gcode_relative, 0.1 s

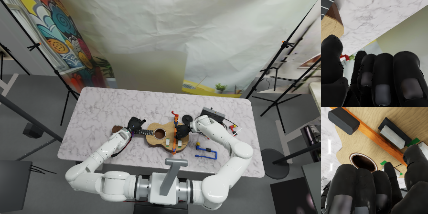R 416 -104 130, -26 1 -97, -4 -100 0, 29, tips 17 -134 209, 30 -158 195, 12 -122 113, 25 -126 115, 25 -115 98. L 472 198 162, 21 -42 -88, 91 -25 34, 34, tips -19 146 192, -7 180 196, -9 130 109, -4 126 98, 9 126 85. Camera -80 13 1416, 50 3 -87, 7 -100 0

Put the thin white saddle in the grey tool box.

T1 G91 G1 X0.0 Y0.0 Z0.0 A-0.1 B0.0 C0.0 S19.4
T1 M100 (thumb) 1.1 -1.2 -0.6
T1 M100 (index) 0.7 1.9 -1.4
T2 G91 G1 X0.0 Y0.0 Z0.0 A0.0 B0.0 C0.0 S36.4
